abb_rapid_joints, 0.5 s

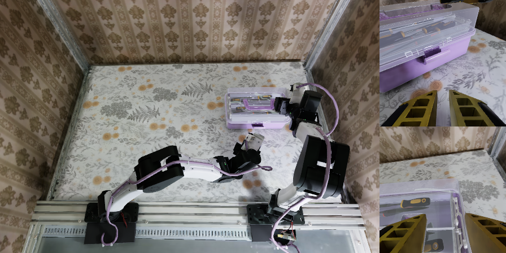R joints -19 90 45 12 -19 -3, 428 -379 130, 85 7 -52, 0 -99 -13, 45. L joints -78 135 88 19 -40 -17, 264 -243 75, 79 -49 -37, -53 -85 -1, 11. Camera -150 -38 954, 48 5 -87, 2 -100 -5
T_ROB_R: MoveAbsJ [-19.1,90.2,45.3,12.1,-18.8,-3.2], vmax, fine, tool0;
T_ROB_R: g_MoveTo 45.2;
T_ROB_L: MoveAbsJ [-77.6,135.4,88.3,19.2,-39.5,-17.0], vmax, fine, tool0;
T_ROB_L: g_MoveTo 11.3;

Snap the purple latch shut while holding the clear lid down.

T_ROB_R: MoveAbsJ [-20.7,93.8,47.9,13.7,-16.5,-2.0], vmax, fine, tool0;
T_ROB_R: g_MoveTo 29.8;
T_ROB_L: MoveAbsJ [-75.7,143.2,95.3,22.8,-35.2,-14.0], vmax, fine, tool0;
T_ROB_L: g_MoveTo 11.9;
